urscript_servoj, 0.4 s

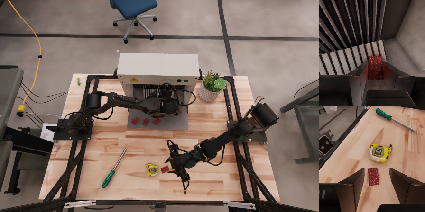R joints 29 108 50 17 8 6, -203 -43 68, -24 72 -65, 95 32 0, 42. L joints 5 129 98 -30 -46 -53, 168 -47 107, 74 -27 -61, -34 -94 0, 26. Camera -257 7 932, 41 0 -91, 1 -100 1
servoj([0.5106, 1.8782, 0.8688, 0.2910, 0.1369, 0.1128]) # right
rq_move(122) # right
servoj([0.0896, 2.2560, 1.7122, -0.5316, -0.7955, -0.9315]) # left
rq_move(173) # left

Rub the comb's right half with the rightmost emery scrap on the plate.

rq_move(118) # right
servoj([0.1022, 2.1020, 1.4522, -0.4170, -0.7908, -0.9113]) # left
rq_move(255) # left
